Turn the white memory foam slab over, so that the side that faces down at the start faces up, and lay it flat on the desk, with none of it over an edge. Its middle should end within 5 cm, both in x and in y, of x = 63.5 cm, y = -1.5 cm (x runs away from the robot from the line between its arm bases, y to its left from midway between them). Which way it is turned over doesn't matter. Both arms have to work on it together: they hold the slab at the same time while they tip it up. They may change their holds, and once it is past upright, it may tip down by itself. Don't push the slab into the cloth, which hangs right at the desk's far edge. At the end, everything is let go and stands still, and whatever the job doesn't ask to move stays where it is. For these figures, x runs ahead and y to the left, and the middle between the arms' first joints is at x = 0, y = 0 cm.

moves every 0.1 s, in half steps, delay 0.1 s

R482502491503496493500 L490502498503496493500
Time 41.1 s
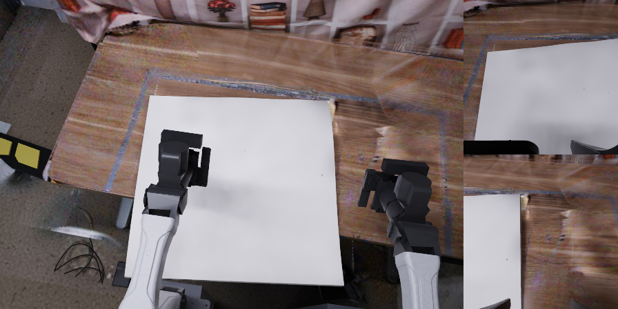C566 R594731325509566575599499489074 L471730341509566574599502486074

R467506483508494485500 L477504493506492487500
R440516465512488474500 L461514484508486476500
R429538446509486466500 L449534473507482467500
R421556437510482458500 L446548468506480459500
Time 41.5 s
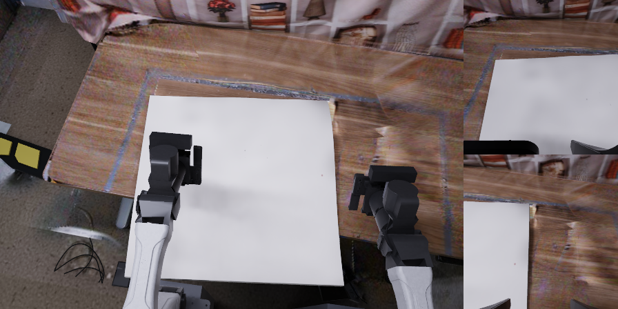C566 R583728322507556582600491498074 L464727341507557582600495494074

R423560435515482451500 L448554466507478452500
R429562434516482449500 L450552463510480448500
R437560435518484449500 L454552465510480446500
R443558436520484448500 L458552464511480444500
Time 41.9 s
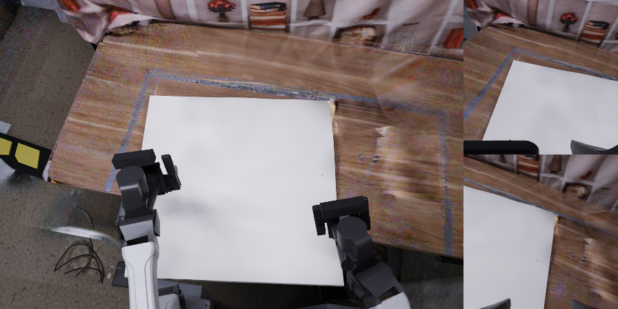C566 R566733313500544590595473513074 L452730338504546588597477507074

R445556434522482448500 L460552464511482442500
R447554431526482447500 L460552462513482439500
R448550429529482449500 L460550462513482439500
R452550425528482447500 L463550457513482439500
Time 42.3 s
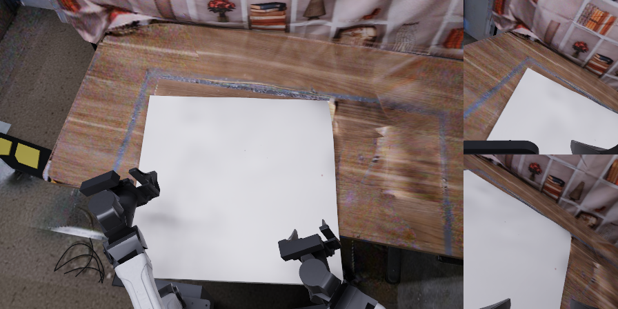C566 R548738302489530595585453525074 L439733334498533594587454518074

R455550422530482445500 L463548455515482439500
R457552416532482442500 L460546452517482439500
R460552413533480440500 L460546450516482437500
R466556412535482440500 L459548448516482433500
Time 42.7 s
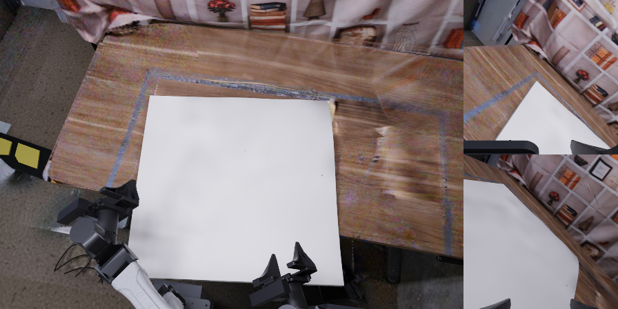C566 R533743288474517595570435530074 L427736328489521597571433522074

R470560414537482438500 L459552448516482431500
R475572417538484433500 L459554446517482429500
R478578422538484431500 L459552444519482426500
R485594440538486431500 L459552444521482426500
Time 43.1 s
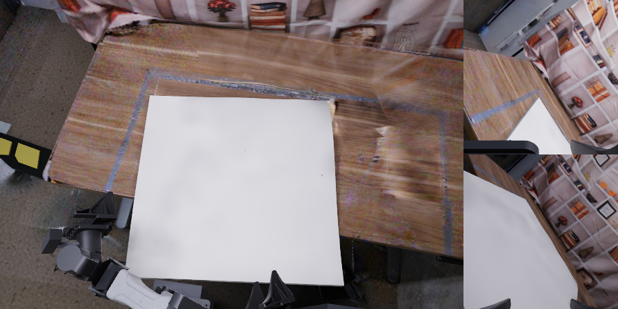C566 R520752271462508592549417528074 L414738319477511597551417521074

R485604454536488434500 L461552443523482426500
R499608478534492430500 L470548450520484430500
R505604493530494431500 L477546457518488434500
R505584503522494448500 L485538466516490447500
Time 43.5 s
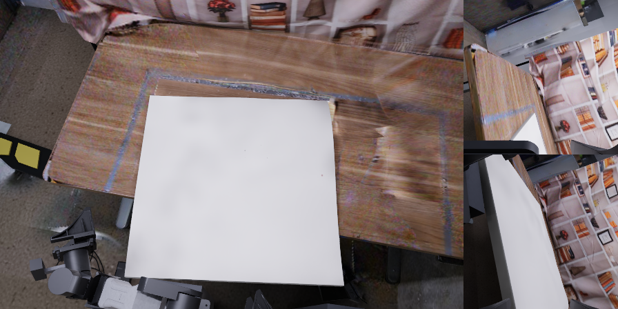C566 R515771263457506590519403516074 L402742310465506594523404514074

R501574506516494461500 L489538471515492453500
R504560510513494464500 L497536478512494460500
R506550511511496466500 L501534484509496464500
R504530510507496479500 L508532489506498471500
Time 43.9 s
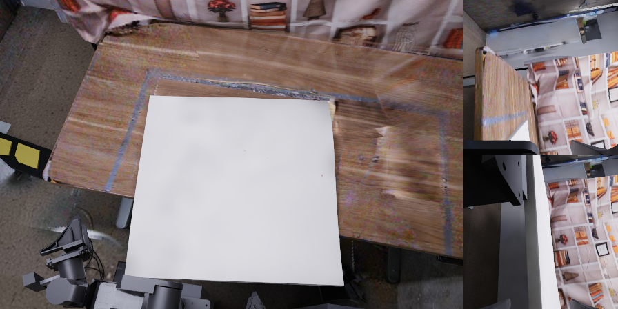C566 R515781264455507589505401510074 L398743307461504592510401508074

R503518508504498485500 L513530492503500479500
R505512505504498485500 L515530494501502482500
R507510505502498488500 L516530496501502484500
R507510505503498491500 L514530496500502484500
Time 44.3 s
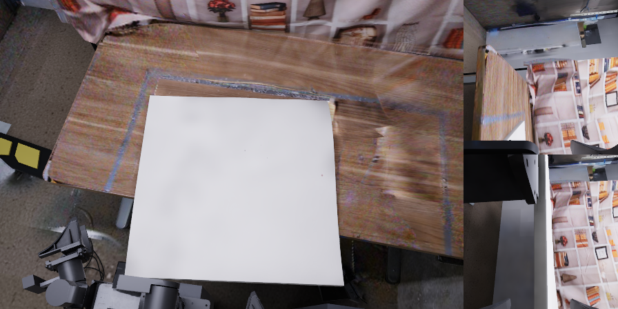C566 R514782264455507589503400509074 L398743306461504592508401507074

R507508505501498492500 L514530496500502484500
R509508505502500490500 L512524496500502486500
R507506503501500494500 L508514497501500492500
R504502501 L504506499
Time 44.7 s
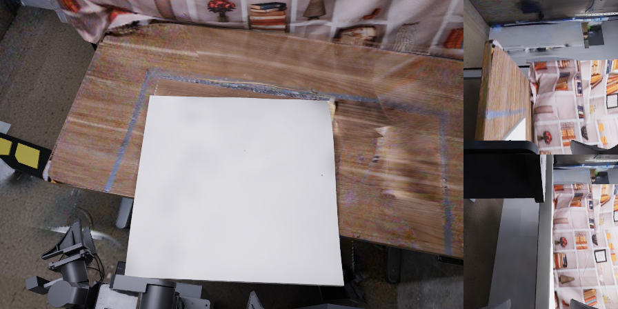C566 R515783264455508589498400508074 L400746306462506592501400507074

R504502501
R504502501
R504502501
hold
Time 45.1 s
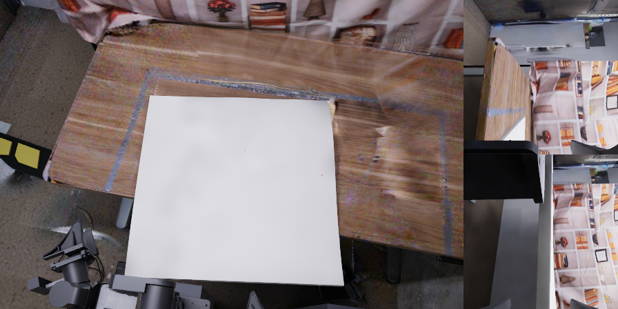C566 R515783264455508589499400509074 L400747306462506592500400507074

R503500520502510500500
R504500540504518497500
R511500559505528493500
R507498560507530491500
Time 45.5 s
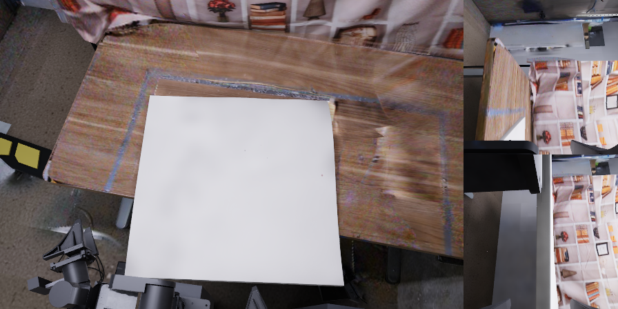C566 R517784270463508593501400508074 L400746306462506592501400507074

R498496539505522495500
R501496534505518495500
R505494532505518495500
R505494532505520493500
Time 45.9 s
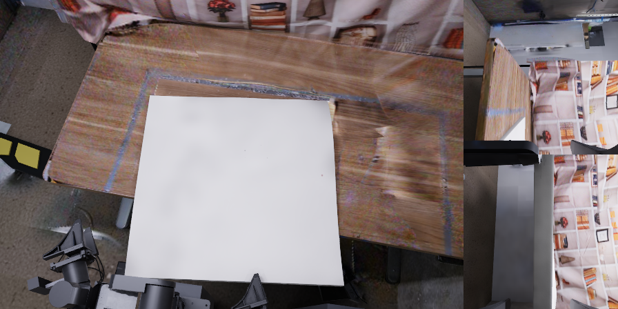C566 R518784278474507596501400507074 L400746306462506592501400507074

R504494528505518493500
R500494516503512495500
R502496514503510495485
R502496512504510497485
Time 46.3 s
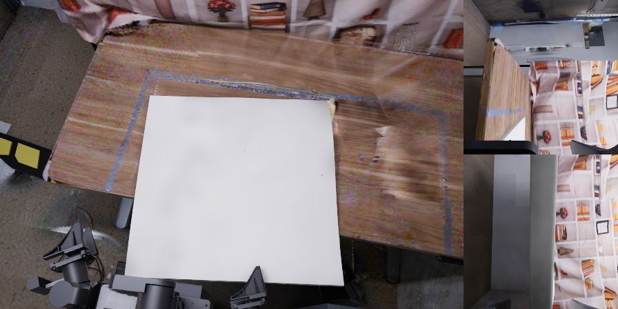C566 R519784282481506598499400506063 L400746306462506592501400507074

R502496516504512497500
R502496516503512495500
R502496516503512495500
R500496510504510497500
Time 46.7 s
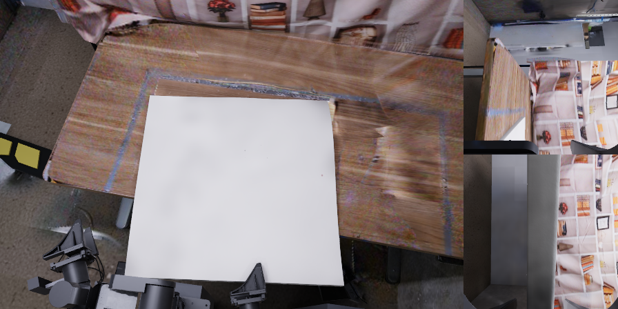C566 R520783284485506599500400506059 L400746306462506592501400507074

R499496504503506495460
R496496501502504498460
R496496499502504498460
R496496499502504500477
